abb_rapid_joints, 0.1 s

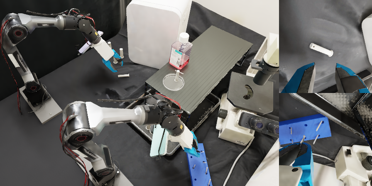R joints -27 77 -50 -12 41 -7, 292 -477 96, 36 -34 -87, 82 55 13, 2. L joints -12 93 -68 -15 45 49, 392 102 81, 36 -28 -89, 91 -9 40, 32. Camera -108 -562 904, 44 44 -79, 71 -71 0
T_ROB_R: MoveAbsJ [-27.0,77.4,-50.4,-12.4,40.8,-6.5], vmax, fine, tool0;
T_ROB_R: g_MoveTo 1.7;
T_ROB_L: MoveAbsJ [-11.7,93.2,-67.6,-15.3,45.4,48.8], vmax, fine, tool0;
T_ROB_L: g_MoveTo 31.8;

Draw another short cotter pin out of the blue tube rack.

T_ROB_R: g_MoveTo 0.0;
T_ROB_L: MoveAbsJ [-11.1,92.0,-64.8,-17.4,42.3,37.8], vmax, fine, tool0;
T_ROB_L: g_MoveTo 32.8;
